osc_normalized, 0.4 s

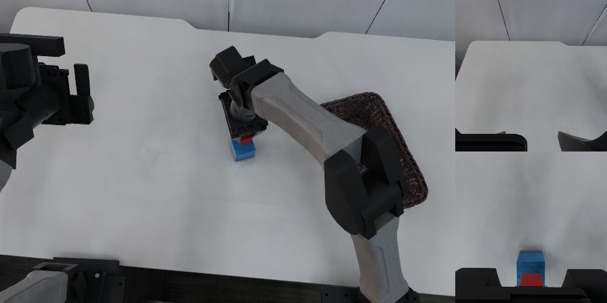R 351 -35 92, 20 7 -98, 32 -95 0, 25. L 331 301 252, 72 0 -70, -1 -100 -1, 74. Camera 21 1 877, 35 0 -94, 5 -100 2

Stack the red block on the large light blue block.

[-0.001, -0.003, -0.018, 0.000, 0.003, 0.000, 1.00, 0.000, 0.000, 0.000, 0.000, 0.000, 0.000, -1.00]
